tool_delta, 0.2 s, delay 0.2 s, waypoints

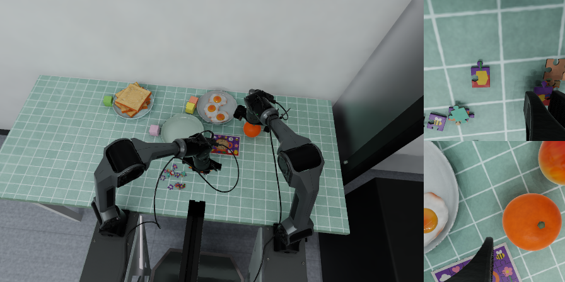R 180 878 543, 12 97 22, 88 0 -48, 99. L -21 955 369, 0 100 -1, 98 0 -19, 14. Camera 979, 2 89 46, 100 -2 0

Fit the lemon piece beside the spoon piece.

R500500500500500500501 L500495507499500500498
